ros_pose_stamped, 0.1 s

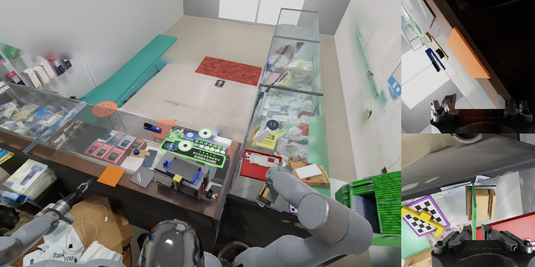R 385 -459 162, 31 -24 -92, 62 78 0, 17. L 552 538 55, 89 -30 -34, -7 65 -76, 70. Camera -105 -49 1154, 67 -5 -74, -6 -100 1
right_pose: {position: {x: 0.3850, y: -0.4588, z: 0.1616}, orientation: {x: 0.323, y: 0.925, z: -0.065, w: 0.189}}
right_gripper: {position: 0.0175}
left_pose: {position: {x: 0.5525, y: 0.5382, z: 0.0553}, orientation: {x: -0.248, y: 0.779, z: -0.340, w: 0.465}}
left_gripper: {position: 0.0697}

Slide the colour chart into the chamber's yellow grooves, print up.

right_pose: {position: {x: 0.3851, y: -0.4588, z: 0.1616}, orientation: {x: 0.323, y: 0.925, z: -0.065, w: 0.189}}
right_gripper: {position: 0.0180}
left_pose: {position: {x: 0.5319, y: 0.5146, z: 0.0354}, orientation: {x: -0.360, y: 0.664, z: -0.420, w: 0.503}}
left_gripper: {position: 0.0703}
